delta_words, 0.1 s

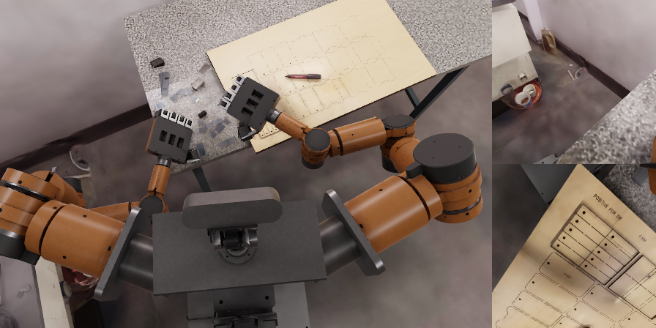R -37 1157 548, 2 99 13, 35 11 -93, 48, tips -96 -75 148, -102 -123 151, -78 -140 150, -37 -90 44, -19 -109 35. L -272 1244 510, -35 92 19, -33 -31 89, 43, tips -94 79 144, -98 119 151, -74 136 149, -37 90 43, -19 109 34. Camera 1264, -1 95 31, 100 1 0

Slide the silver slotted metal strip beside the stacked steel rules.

R right 0 close 1m500500500r500500500l500500500 L left 11 away 9 cw 1 close 1t500500500i500500500m500500499r500500500l500500500
